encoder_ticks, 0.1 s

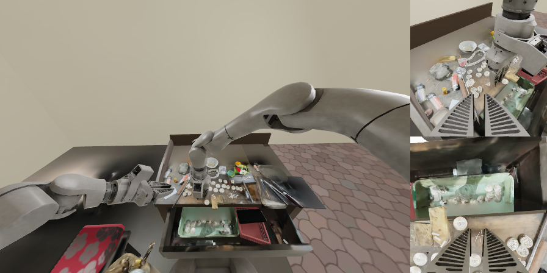R joints 48 -1 -131 -84 10 8 50, 418 61 17, -1 0 -100, 9 100 0, 24. L joints 99 57 -39 -144 -46 51 -28, 383 203 155, 49 -51 -71, -73 -69 0, 19. Base. Camera 49 31 662, 84 0 -55, -1 -100 -2
2597,2040,554,1087,2159,2136,2617,24,3176,2693,1602,404,1526,2623,1727,19,0,0,2048

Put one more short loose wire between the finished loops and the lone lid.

2597,2040,554,1087,2157,2135,2617,31,3176,2693,1602,404,1526,2623,1727,20,0,0,2048
